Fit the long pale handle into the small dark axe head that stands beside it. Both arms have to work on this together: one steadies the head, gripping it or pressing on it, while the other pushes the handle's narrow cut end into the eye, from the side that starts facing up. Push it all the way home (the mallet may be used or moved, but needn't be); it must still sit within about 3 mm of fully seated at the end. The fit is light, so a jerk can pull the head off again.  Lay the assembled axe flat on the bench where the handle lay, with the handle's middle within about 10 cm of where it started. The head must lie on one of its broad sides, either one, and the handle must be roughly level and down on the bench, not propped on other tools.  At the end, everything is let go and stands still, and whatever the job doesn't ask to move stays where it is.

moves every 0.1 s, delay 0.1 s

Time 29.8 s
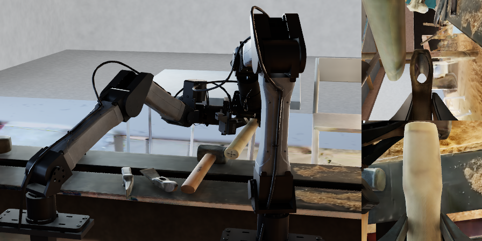C514 R550593616518577562595502470028 L557597646599506491493600499017

R501509497497501501490
R501504498
R500503498
R500503499
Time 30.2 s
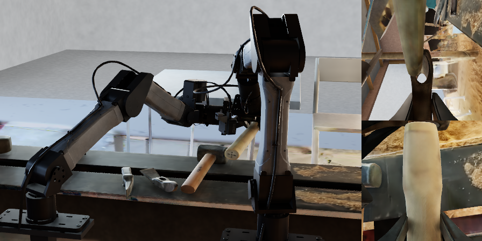C514 R550595615518579559595502469028 L557597646599506491493600499017

R500503499
R500503499
R500502499
R500502499
R500502499
R500502499
R500502499
R500502499
R500502499
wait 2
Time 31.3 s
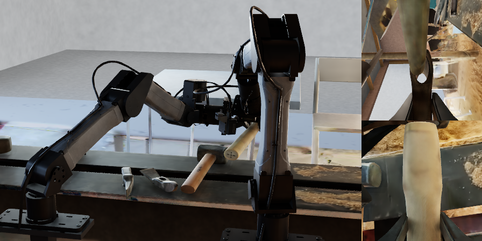C514 R550596615518579559595502469028 L557597646599506491494600499017

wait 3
R500500500500501501490
R500500501500502502490
R500501501500502503490
R501501501501503504490
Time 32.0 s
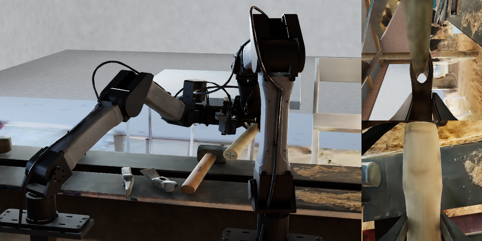C514 R550596615518579558595503468028 L557597646599506491494600499017

R501499501501502503490
R500498501
R499498501
R500498501
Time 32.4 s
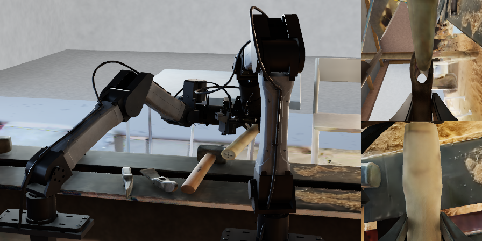C514 R550597615517580558594505466028 L557597646599506491494600499017

R500498501
R500498501
R500498501
R500498501
R500498501
R500498501
R500498501
R500498501
R500498501
R500498501
R500498501
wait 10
R500499501500500499490
R500499501499500498490
R501499501499500497490
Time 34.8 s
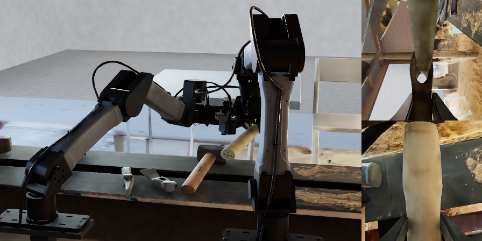C514 R550597615517580558594506466028 L557597646599506491494600499017

R502500501498501496490
R503504499497501496490
R502505499497500496490
R502504501498500497490
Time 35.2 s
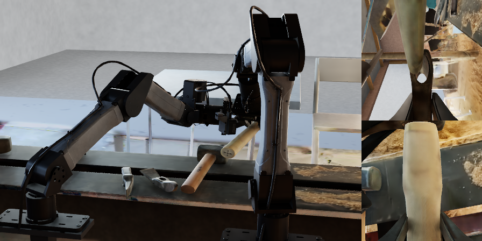C514 R551595616518579558594504465028 L557597646599506491494600499017

R501503502498500498490
R501503502
R501502501
R501502501
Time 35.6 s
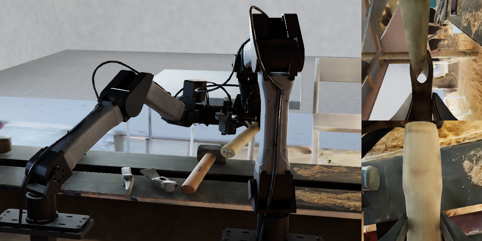C514 R551596616519580558594504465028 L557597646599506491494600499017

R501502501
R501502501
R501502501
hold
hold
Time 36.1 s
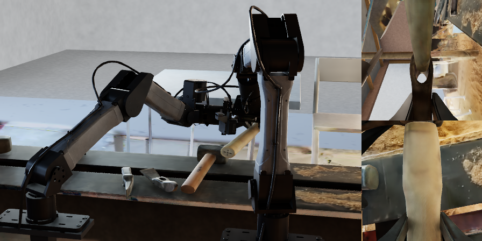C514 R551597616519580557593503465028 L557597646599506491494600499017

hold
hold
hold
hold
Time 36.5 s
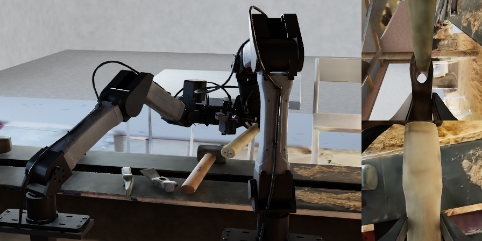C514 R551597616520580556594502465028 L557597646599506491494600499017

hold
R499499502
R499498502
R498498502
R499498502
R499499501
hold
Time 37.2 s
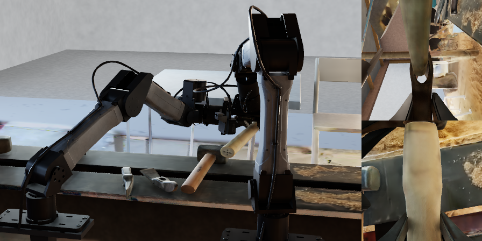C514 R550596617520580557594502466028 L556597646599506492494600499017

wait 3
R500500499
R500501499
R501501500
hold
R501501501
R501501501
R501501501
R501501501
R501501501
R501501501
hold
hold
R501501502500500498490
R502501502499500496490
R503501503500498497490
R505501502501497498490
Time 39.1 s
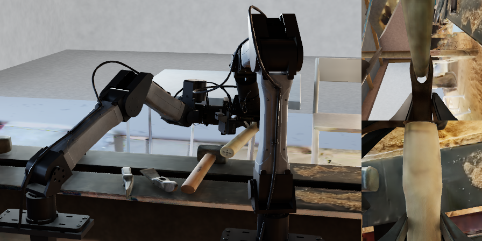C514 R550596617521580557594500465028 L556597646599507492493600499017

R504500503503496501490
R503499505504496504490
R500495511507499504490 L502499492500504499490
R497491517510501504490 L502499488500505499490
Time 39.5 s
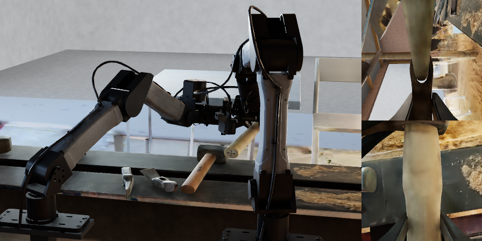C514 R552596618521580557595499467028 L557597646599506491493600499017

R496487521511502502490 L503499483499508499490
R495484525512503501490 L504499477499511499490
R497478528514501500490 L505497472499514499490
R500474530515499499490 L506497466499516498490
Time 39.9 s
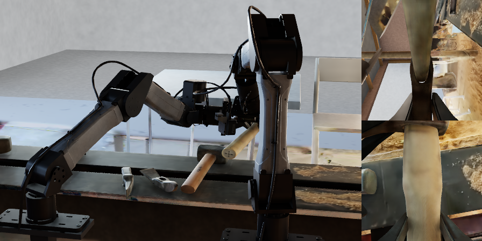C514 R551597619522579557594499466028 L556598646599507492493600498017

R502472529517497501490 L508496462499518498490
R502470529519496502490 L508496459499519498490
R500471528518497503490 L508498461499518499490
R499471528518499504490 L508498461499518499490
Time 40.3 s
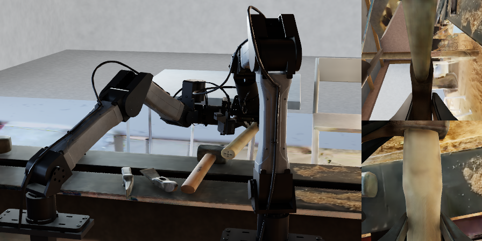C514 R551597620522579557594499466028 L556597646599506491494600499017

R499477522515499503490 L507498470499514499490
R499482517512499503490 L505499477499510499490
R499485514510499502490 L505499482499508500490
R499488511508499502490 L504499486499506500490
R499491509507499502490 L503499490499504500490
R499492507505499502490 L503499493499503500490
R499493506505499502490 L503499493
R499495504504499502490 L503499495499502500490
R499497501502499502490 L503499497499501500490
R499498499501499502490 L502499499499500500490
R499499497 L502499499
R499499498 L502499499
R499499497 L502499499
R499499498 L502499499
R499499497 L502499499
R499499497 L502500499
R499499497 L502499499
R499500497 L502499499
R499499498 L502499500
R499499498 L502499500
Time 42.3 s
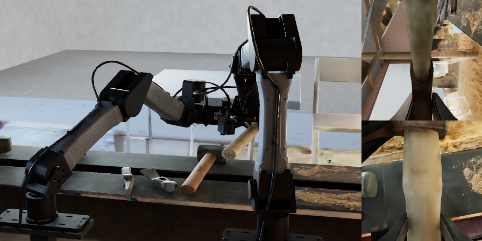C514 R551597619522579557594499466028 L556597646599506491494600499017

R498499499
R498499500 L500499502
R497499501 L500499502
R497500501 L499500502
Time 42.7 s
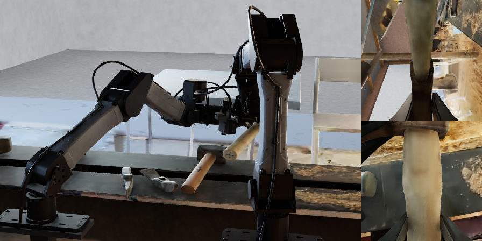C514 R552597619522579558594499466028 L557597646599506491494600499017

R497500501 L499501502
R497501500 L499501502
R497501500 L499501502
R497501500 L499501502
R497501500 L499502502
R497501500 L499502501
R498501500 L500502501
R498501500 L500502501
R498501500 L500502501
R498501500 L500502501
L500502501
L500502501
L500502500500499500539
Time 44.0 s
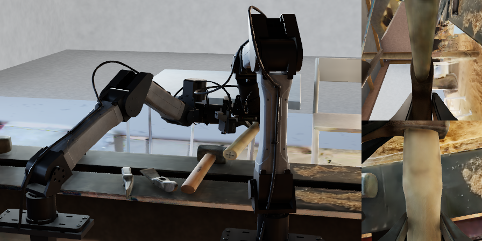C514 R552596619521578559594500466028 L557596646599506491494600499017

R499502499 L500502500500499500539
L500504500500499501529
R504496502500501496490 L500512502499497503500
R505496502500501496490 L500512503499497503500
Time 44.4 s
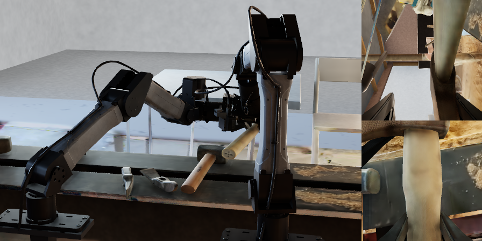C514 R551598618518580557594503466028 L557594645599503489497600499054

R504496502500501496490 L500512502499497503500
R504496502500500496490 L500512502499498503500
R504496502500501497490 L490511503499498503500
R503495503501501497490 L481508505499498502500
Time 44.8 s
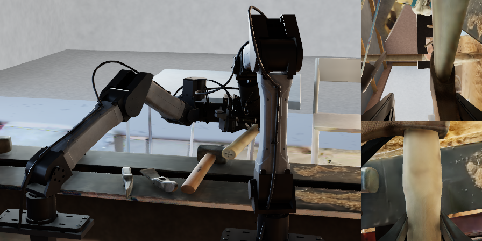C514 R551598618518581556594502466028 L557595645599504489496600500054

R503492505503501497490 L468504505
R503488509505501498490 L457496508
R504485510507501499490 L461492510
R505495508507503499490 L459489509
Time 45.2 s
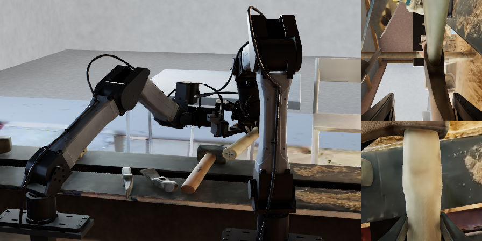C514 R551600616520583553594499466028 L549598645599507492493600497054

R505506504506506499490 L459491504
R505511501505506499490 L466497498500503500500
R506527494503509499490 L467488499500503500500
R506541488501511499490 L468479500500503500500
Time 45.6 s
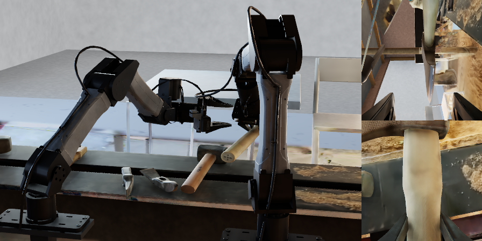C514 R552599619523579557593499463028 L537595648600506494494600498054

R506542488501512499490 L471477499500503500500
R507544489501513499490 L471472499499503500500
R507540492502512499490 L473476499498503501500
R508535493504512499490 L476482498496503502500
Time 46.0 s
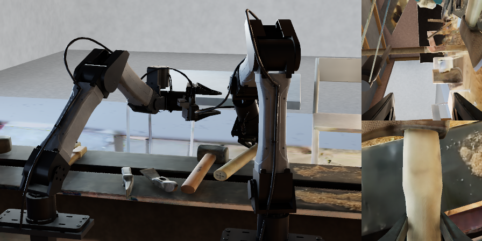C514 R553611615529580553590497456028 L529585649600504494497600503054

R507527494504510499490 L481490498495503503500
R506523495503508499490 L487500497494503503500
R505521496503506499490 L492507497494502503500
R504521496502505499490 L495509497494502502500
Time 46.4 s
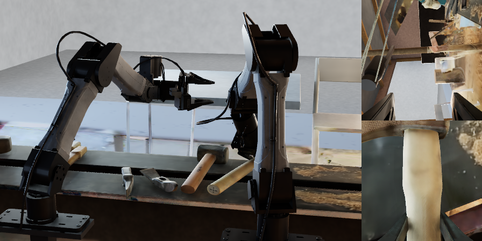C514 R554618615533578553586498450028 L525578649600504493497600504054

R504522493500504499490 L495509498495502502500
R504521491499504499490 L495508498495502502500
R504518491499503499490 L495508498495502502500
R504518490499503498490 L495507499495501502500
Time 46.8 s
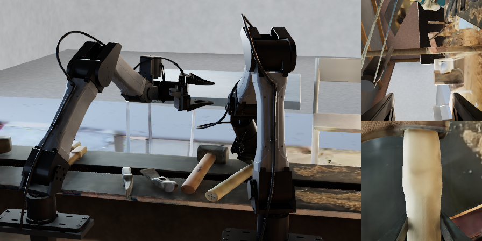C514 R554622616533577554586499449028 L525579649600504492496600502054

R504518491499503498490 L496506500496501501500
R504520490499503498490 L498503500
R504518489499503499490
R504515489498503499490
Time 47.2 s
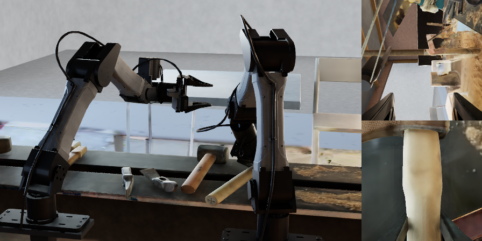C514 R554624616534577554586499448028 L524580649599505491495600499054

R504512490498503499490
R504510491499503499490
R504510491499503499490
R504510491499503499490
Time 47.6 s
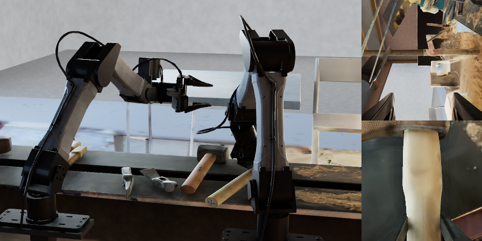C514 R554625615534577554586499448028 L524580648599505490495600498054

R504510491498503499490
R503508492
R501504495
R501501497
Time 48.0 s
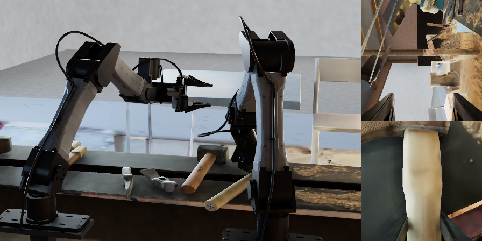C514 R555627614535577553584498446028 L524580648599505490495600498054

R500501498
R500501498
R500501498
R500501498499500500528
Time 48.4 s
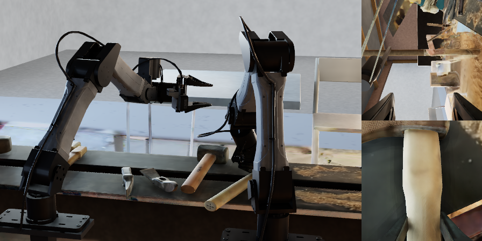C514 R555627614536577553584498446028 L524580648599504490495600499054

R500501498499500500528
R499502498499499500524
R496508490494497501500
R496511488492497502500
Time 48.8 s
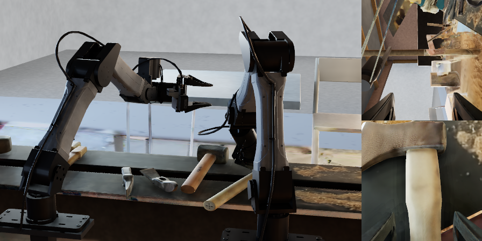C514 R556625617539573557583500444054 L524580648599504490495600499054

R496511487492497502500
R496502488492497502500
R496491490493497502500
R495471490495498501500
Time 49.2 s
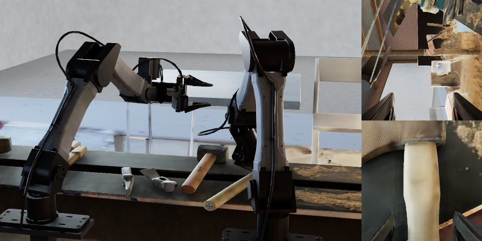C514 R556625615538575555583499445055 L524580648599504490495600499054

R494455492497498501500
R491445488
R489444483497499500500
R493468482494500500500
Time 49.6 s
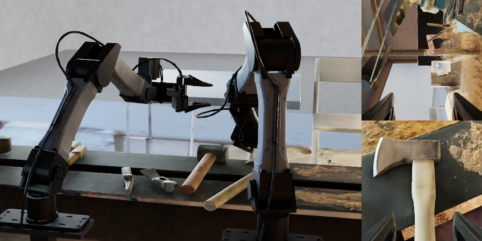C514 R554609614536574557584501446055 L524580648599504490495600499054

R497490485493501500500
R503508487492502499500
R504511490493502499500
R503508494495501499500
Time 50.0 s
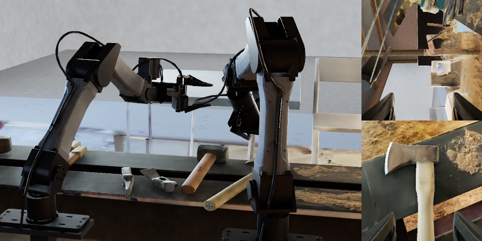C514 R552602611535575556585500447055 L524580648599504490495600499054

R503506496496501499500
R503505498497501499500
R502504499
R502503501
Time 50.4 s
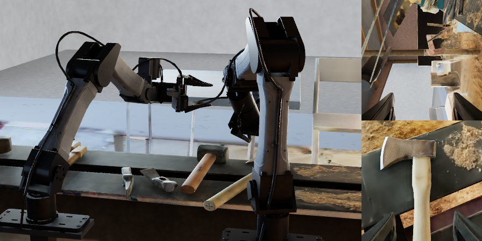C514 R552603609535577554585498447055 L524580648599504490495600499054

R501501502
R501499502
R501498502
hold
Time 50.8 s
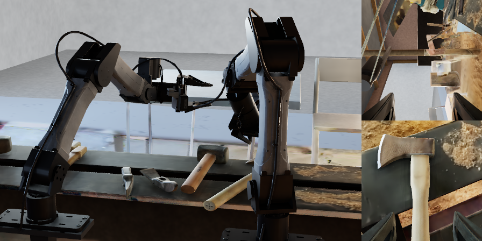C514 R552604609536577553584497447055 L524580648599504490495600499054

hold
hold
hold
hold
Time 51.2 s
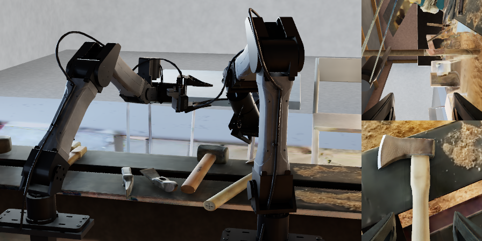C514 R552603609536577553584497447055 L524580648599504490495600499054

hold
hold
hold
hold
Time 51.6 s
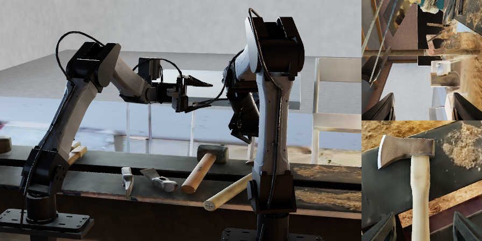C514 R552603609536577553584497447055 L524580648599504490495600499054

hold
hold
hold
hold
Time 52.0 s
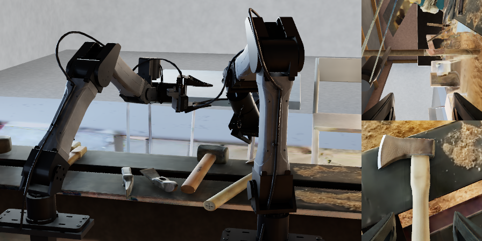C514 R552603609536577553584497447055 L524580648599504490495600499054

done
